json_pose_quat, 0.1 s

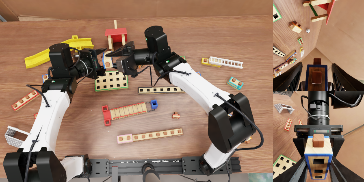R 364 122 265, 4 98 -21, 65 13 75, 31. L 399 147 230, 63 -64 -44, 65 13 75, 53. Camera 27 32 872, 34 0 -94, -2 -100 -1
{"right": {"position": [0.364, 0.122, 0.265], "rotation": [0.202, -0.282, -0.724, -0.596], "gripper": 0.031}, "left": {"position": [0.399, 0.147, 0.230], "rotation": [0.528, 0.656, 0.536, 0.052], "gripper": 0.053}}

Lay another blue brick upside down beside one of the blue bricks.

{"right": {"gripper": 0.000}, "left": {"position": [0.394, 0.155, 0.236], "rotation": [0.528, 0.654, 0.539, 0.054]}}
